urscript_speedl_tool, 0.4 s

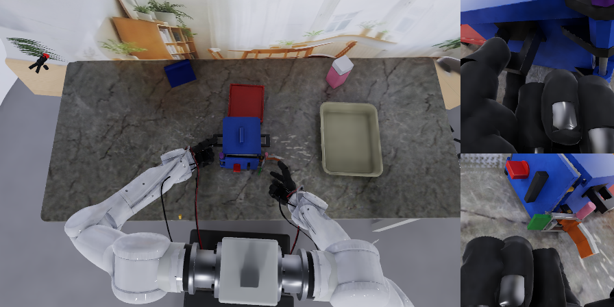R 141 1186 354, -43 4 90, 13 -99 10, 75, tips -40 -92 217, -26 -189 212, -25 -123 111, 3 -113 108, 6 -116 93. L -66 1195 483, 51 -2 86, 3 100 0, 9, tips 24 145 192, 31 157 180, -4 137 98, 19 125 96, 23 129 78. Camera 1277, 0 94 34, 100 0 0

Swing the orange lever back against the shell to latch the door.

speedl(in_tool([-0.067, 0.036, 0.072, -0.16, -0.38, 0.35]), a=5) # right
rq_move(54) # right
set_thumb([0.000, 0.000, 0.000]) # right
set_index([0.000, 0.000, 0.000]) # right
set_middle([0.000, 0.000, 0.000]) # right
set_ring([0.000, 0.000, 0.000]) # right
set_little([0.000, 0.000, 0.000]) # right
speedl(in_tool([0.000, 0.000, 0.000, 0.00, 0.00, 0.00]), a=5) # left
rq_move(255) # left
set_thumb([0.000, 0.000, 0.000]) # left
set_index([0.000, 0.000, 0.000]) # left
set_middle([0.000, 0.000, 0.000]) # left
set_ring([0.000, 0.000, 0.000]) # left
set_little([0.000, 0.000, 0.000]) # left
